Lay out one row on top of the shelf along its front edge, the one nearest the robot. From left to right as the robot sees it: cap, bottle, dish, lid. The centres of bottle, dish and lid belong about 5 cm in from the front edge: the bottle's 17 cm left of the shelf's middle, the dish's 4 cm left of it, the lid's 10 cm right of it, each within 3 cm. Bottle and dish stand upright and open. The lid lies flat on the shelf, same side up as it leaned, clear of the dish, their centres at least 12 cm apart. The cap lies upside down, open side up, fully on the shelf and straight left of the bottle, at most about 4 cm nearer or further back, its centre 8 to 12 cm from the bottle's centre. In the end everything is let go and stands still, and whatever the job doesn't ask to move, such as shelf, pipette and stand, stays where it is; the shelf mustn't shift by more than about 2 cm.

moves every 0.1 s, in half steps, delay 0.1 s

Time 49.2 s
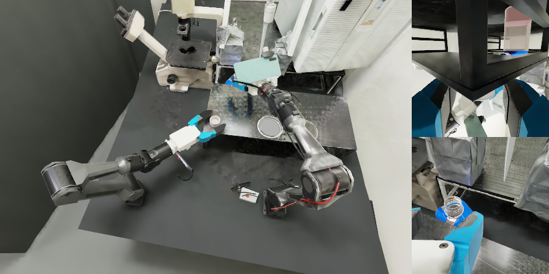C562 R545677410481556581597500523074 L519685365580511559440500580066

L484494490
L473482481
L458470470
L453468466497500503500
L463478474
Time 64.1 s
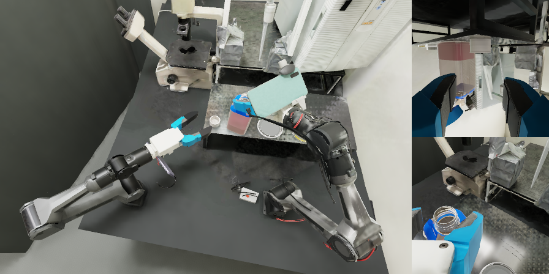C562 R538647362461553575588499547072 L505672355580513559441500580066

R502490501
R504472501
R504454500496504500506
R505450498494504500506
R505460498493504502505
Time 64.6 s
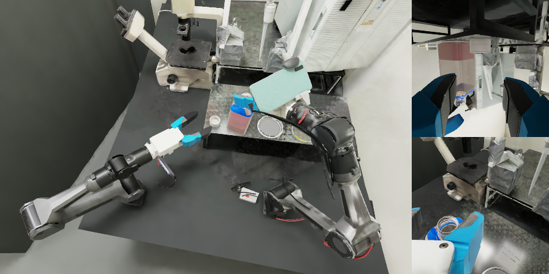C562 R537637362460551576588499547078 L505672355580513559441500580066

R509470499494506500500
R507492498492504499500
R507508498492504499500
R508516501492504497500
R506518500494504498500
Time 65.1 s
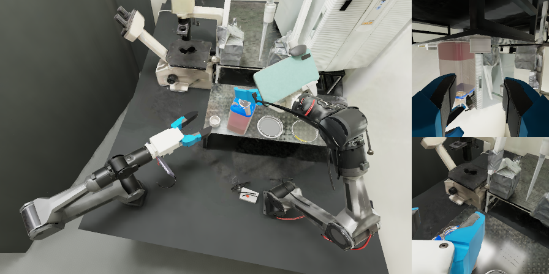C562 R537632362460551576589500546080 L505672355580513559441500580066

R506516500494504498500
R508514501494504498500
R510514502494504498500
R508514501494504498500
R506514500
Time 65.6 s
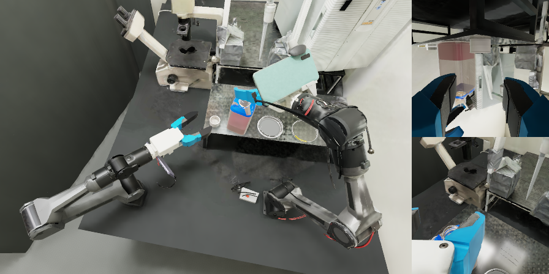C562 R537632362461552576589500546080 L505672355580513559441500580066

R504514500
R506514502
R508514503
R508514501
R508514501
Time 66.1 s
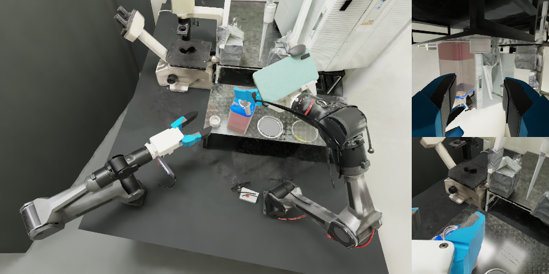C562 R537632362461552576589500546080 L505672355580513559441500580066

R506514500
R508514501
R508514501
R508514501
R508514501
R506512502
R504510501
R502506501
R502504501
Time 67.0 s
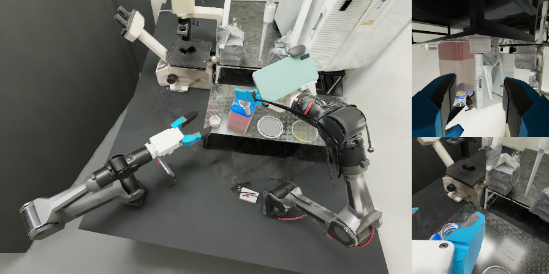C562 R538633362462553575589500545080 L505672355580513559441500580066

hold
hold
hold
hold
hold
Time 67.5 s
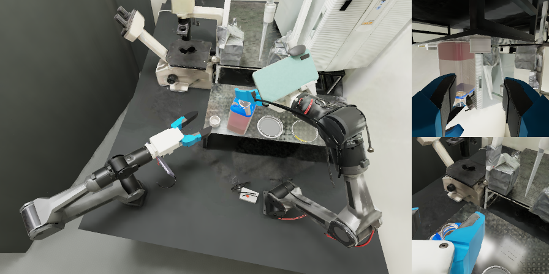C562 R538633362462553576589500545080 L505672355580513559441500580066

done
